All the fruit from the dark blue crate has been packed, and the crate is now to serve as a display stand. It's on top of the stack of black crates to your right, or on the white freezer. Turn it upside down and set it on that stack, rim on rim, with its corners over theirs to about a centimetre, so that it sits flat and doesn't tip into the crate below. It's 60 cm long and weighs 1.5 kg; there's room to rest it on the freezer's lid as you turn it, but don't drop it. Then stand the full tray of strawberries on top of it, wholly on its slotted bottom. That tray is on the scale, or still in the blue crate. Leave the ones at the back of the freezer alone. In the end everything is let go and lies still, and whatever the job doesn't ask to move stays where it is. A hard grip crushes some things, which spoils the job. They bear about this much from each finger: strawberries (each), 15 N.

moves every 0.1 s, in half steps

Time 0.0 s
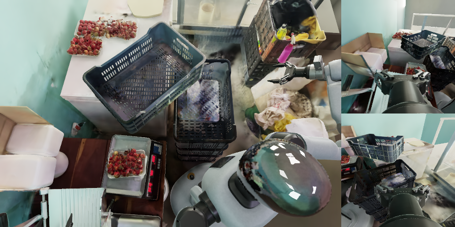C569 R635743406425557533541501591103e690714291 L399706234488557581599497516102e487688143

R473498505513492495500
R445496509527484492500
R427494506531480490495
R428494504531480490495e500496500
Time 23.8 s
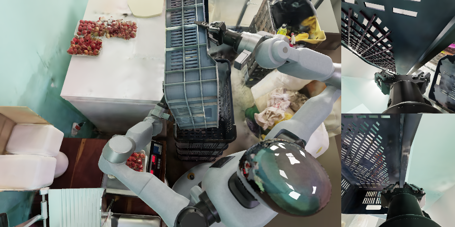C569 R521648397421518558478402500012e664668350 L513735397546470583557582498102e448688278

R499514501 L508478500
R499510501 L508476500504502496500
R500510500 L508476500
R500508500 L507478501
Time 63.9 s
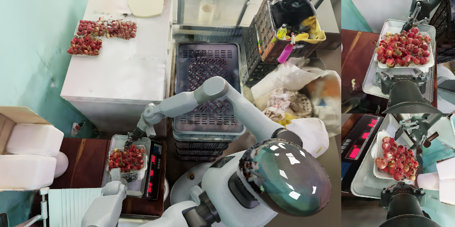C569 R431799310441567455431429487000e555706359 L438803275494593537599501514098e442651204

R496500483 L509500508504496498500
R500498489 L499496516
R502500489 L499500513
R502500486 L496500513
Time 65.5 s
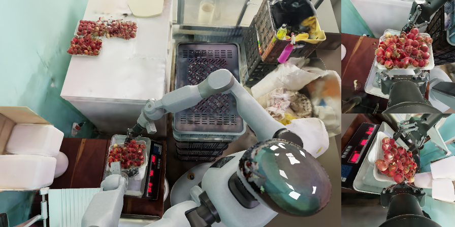C569 R433785313440567457430430488000e559697363 L441790281494593536599500516098e447642203

R506482481 L500480524
R503494473 L499492516
R503494473 L499490516
R503494473 L499490516
R503494473 L498492514
R503494473 L498492514
R503494473 L498492514
R503494473 L498492514
R503494473 L498492514
R503494473 L498492514
R503494473 L498492514
R503494473 L498492514
R503472473 L498470514
R503450473 L498448514
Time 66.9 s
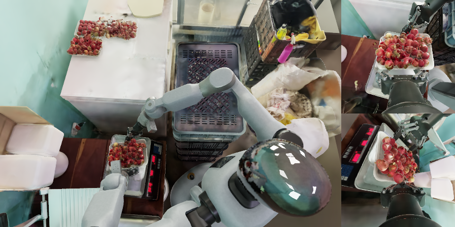C569 R434782314440567457430430488000e560695364 L442786282494593537599500516098e450639203

R500428473 L495430514
R502422472 L496426513
R507414474 L502418515
R513406480497498503500 L506410520504502501500
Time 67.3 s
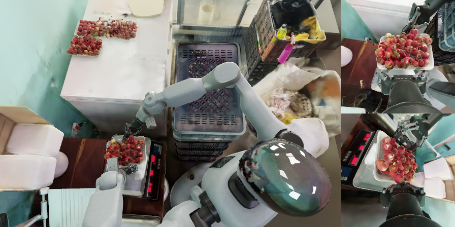C569 R434768314440567457430430488000e564687366 L442772283494593537599500516098e459629200

R525400488 L517406529504504501500
R537400493497500500500 L525406534504506501500
R550408505497502500500 L537412545504508501500
R558416510499502501500e575472525 L546420550504510501500e566448523
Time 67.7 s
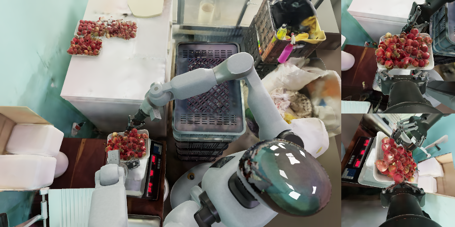C569 R442751320438568460429430491000e574677369 L449755288496593537599500512098e471621198

R561438510499502501500e575486525 L547438552504510501500e560450539
R557450509497502503500 L545454549504510501500
R552462502496502502500 L543466545506508500500
R554468503497502500500 L544472546506508500500e534474534
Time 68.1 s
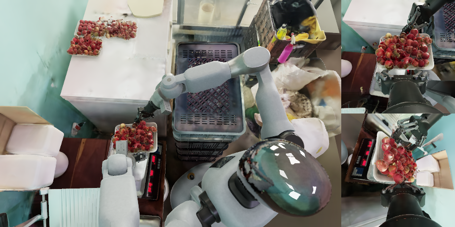C569 R452743327436568464429430495000e588675373 L458747295498593538600500507098e479614204

R558472507497502500500 L547474549504510501500e537470545
R554476506497502500500 L545478549504510501500
R556484508497502500500 L547484549504510498500
R561490510499502501500 L552488553504510498500
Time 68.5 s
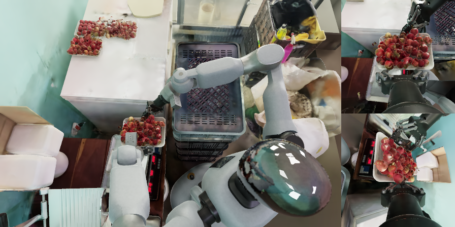C569 R462740334435568467428430498000e599673375 L465745301500593538600500501098e484611210

R557492509499502501500 L549490550506508500500e522486542
R557494509497502500500 L547490552506510500500e522486542
R560494512497502500500 L552492553504510498500
R556496510499502501500 L548490555506510497500
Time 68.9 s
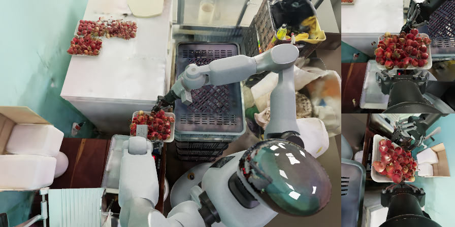C569 R475740342433568472428430503000e614673374 L477745309503593537600499495098e487608220

R556496510499502501500 L546490556506510500500
R560496514497504500500 L549490559507508501500
R556496513 L545488558507508501500e487504523
R556496510499502501500 L545488558507510498500e477508522
